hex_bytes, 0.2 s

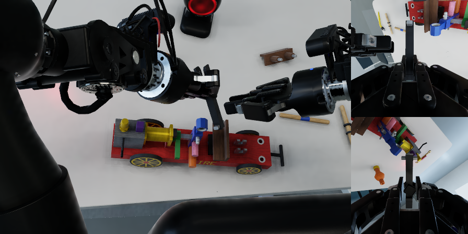R 207 615 321, -72 68 12, -55 -46 -70, 24. L 162 624 347, 69 68 24, -72 68 14, 14. Camera 883, 15 89 42, 99 -16 0

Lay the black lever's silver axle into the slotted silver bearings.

8067F38C97F77F382EB658008008007FF7FF808FFF
